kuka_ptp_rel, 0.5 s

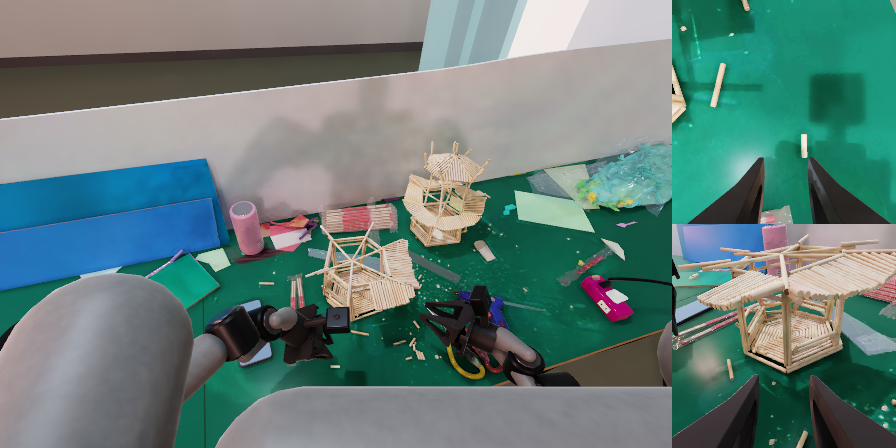R joints 21 40 -10 -90 25 -27 -50, 420 -139 85, 53 84 -13, 83 -54 -11, 32. L joints 13 50 -27 -121 -23 17 -58, 353 72 54, 0 -57 -82, -100 3 -1, 27. Torso joints 720. Base. Camera 63 59 714, 70 -1 -72, 0 -100 1

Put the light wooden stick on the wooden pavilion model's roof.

R: GRIP(32.5)
L: PTP_REL {A1 0.16, A2 -0.36, A3 -0.01, A4 0.86, A5 -0.24, A6 -0.67, A7 0.41}
L: GRIP(28.9)
